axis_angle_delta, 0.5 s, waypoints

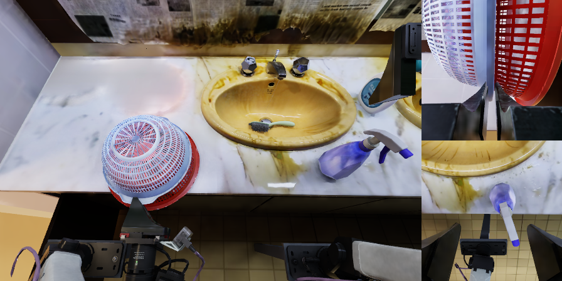R 278 -353 299, 46 0 -89, -1 -100 -1, 87. L 126 173 61, 100 -1 -1, -1 -3 -100, 8. Camera 51 -16 558, 46 1 -89, 1 -100 0

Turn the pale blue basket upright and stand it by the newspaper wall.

right position: 0.0 0.0 0.0
left position: 0.6 -0.1 4.7; rotation: 0.31 0.95 -0.08 4.3; gripper: 0.0
